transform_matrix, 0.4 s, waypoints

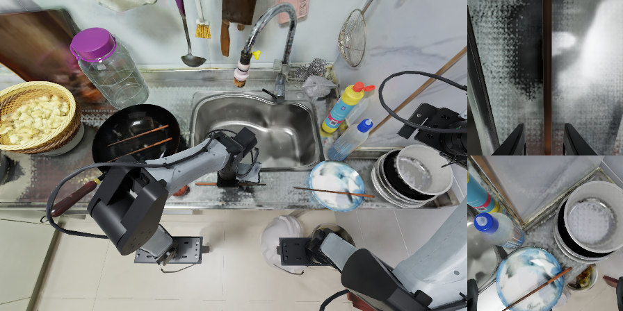R 217 -394 334, 45 -33 -83, -60 -80 0, 98. L 221 41 38, 0 1 -100, -100 0 0, 27. Camera 4 8 709, 42 2 -91, 1 -100 -2
right matrix: 0.661 -0.600 0.451 0.217 -0.499 -0.800 -0.333 -0.394 0.560 -0.005 -0.828 0.334; gripper: 0.098
left matrix: -0.005 -1.000 -0.004 0.221 -1.000 0.005 0.006 0.041 -0.006 0.004 -1.000 0.038; gripper: 0.027

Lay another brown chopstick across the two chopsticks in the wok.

right matrix: 0.663 -0.598 0.451 0.217 -0.498 -0.801 -0.331 -0.394 0.559 -0.005 -0.829 0.334
left matrix: -0.002 -1.000 -0.009 0.220 -1.000 0.002 0.009 0.039 -0.009 0.009 -1.000 0.012; gripper: 0.028
